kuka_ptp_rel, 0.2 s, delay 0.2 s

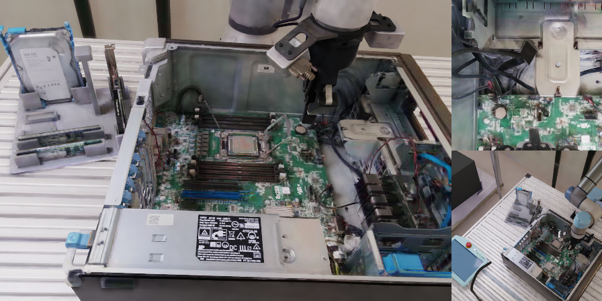R joints 77 -107 141 -126 -89 79, 327 60 103, 0 0 -100, 100 -6 0, 0. Camera 759 -129 472, -69 9 -72, 6 100 7

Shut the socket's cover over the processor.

PTP_REL {A1 -1.96, A2 -0.76, A3 -0.04, A4 0.85, A5 0.03, A6 -1.95}
GRIP(0.1)
